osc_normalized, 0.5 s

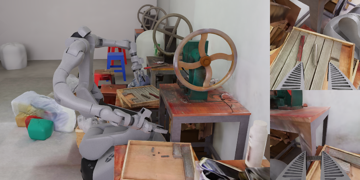R 559 -320 126, 79 44 -44, 49 -87 -1, 43. L 357 491 174, 30 -30 -90, -70 -71 0, 71. Camera 527 -1768 915, -9 93 -34, 99 10 0

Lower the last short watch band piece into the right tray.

[0.015, -0.215, -0.303, 0.004, -0.002, -0.070, 0.34, 0.000, 0.000, 0.000, 0.000, 0.000, 0.000, -0.20]
